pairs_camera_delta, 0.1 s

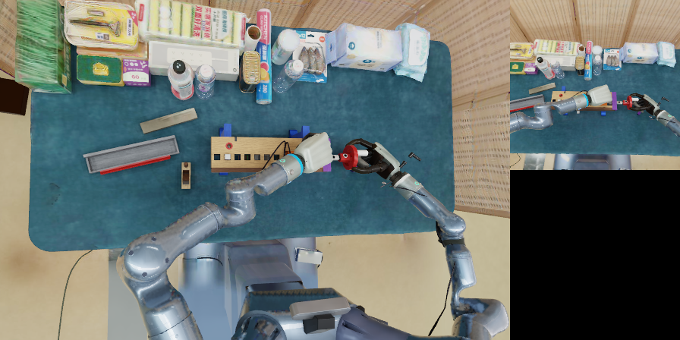R 285 -36 879, -92 -14 -36, -7 -87 50, 71, tips -23 84 131, -36 141 143, -40 78 98, -55 78 85, -68 79 71. L 141 -38 838, -12 3 99, 95 -30 12, 0, tips -9 101 104, 11 106 141, 17 79 86, 33 80 75, 51 81 71. Camera 948, 20 -4 -98

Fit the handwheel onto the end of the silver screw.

R: position x=-1 y=+0 z=+0 rotation rx=+0.1 ry=+0.1 rz=-0.1 grip=-46 thumb thumb_x=+0 thumb_y=-1 thumb_z=+1 index index_x=+0 index_y=-1 index_z=+0 | L: position x=-4 y=+1 z=+4 rotation rx=-0.4 ry=-1.1 rz=-0.2 thumb thumb_x=+0 thumb_y=+0 thumb_z=+1 index index_x=+0 index_y=-1 index_z=+0 little little_x=+0 little_y=+0 little_z=+0
